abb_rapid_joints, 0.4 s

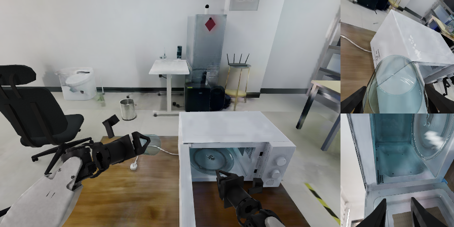R joints 1 -26 20 123 -109 15 -34, 574 -119 200, 94 25 -22, -21 -6 -98, 30. L joints 16 39 -11 -124 102 40 -40, 593 158 334, 77 -53 -35, -27 -78 57, 69. Torso joints -372. Base. Camera 148 60 692, 88 -1 -48, -1 -100 0
T_ROB_R: MoveAbsJ [1.4,-25.7,19.6,123.2,-109.1,15.1,-33.7], vmax, fine, tool0;
T_ROB_R: g_MoveTo 30.2;
T_ROB_L: MoveAbsJ [15.9,38.9,-11.1,-124.3,102.3,39.8,-39.8], vmax, fine, tool0;
T_ROB_L: g_MoveTo 69.2;
Set_torso [-372.4];
Set_base [0.0,0.0,0.0];

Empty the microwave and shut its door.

T_ROB_R: MoveAbsJ [1.6,-21.1,21.3,117.2,-103.5,18.5,-29.4], vmax, fine, tool0;
T_ROB_R: g_MoveTo 24.1;
T_ROB_L: MoveAbsJ [20.2,45.8,-15.9,-121.7,110.6,40.4,-44.1], vmax, fine, tool0;
T_ROB_L: g_MoveTo 53.8;
Set_base [-0.2,0.1,0.0];
